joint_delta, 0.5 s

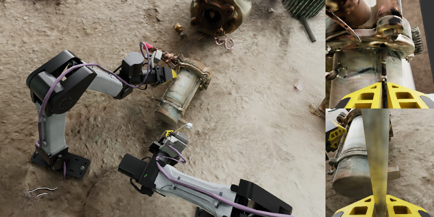R joints 82 101 57 -46 72 102, 193 -46 119, 94 -13 -31, -19 -96 -20, 8. L joints -23 118 55 51 35 -66, 430 19 111, 50 -85 -18, -16 -29 94, 5. Camera 0 -13 747, 40 4 -91, 30 -95 9

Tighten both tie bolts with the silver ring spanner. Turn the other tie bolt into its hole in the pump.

R503489511477543503492 L500500498507500501496
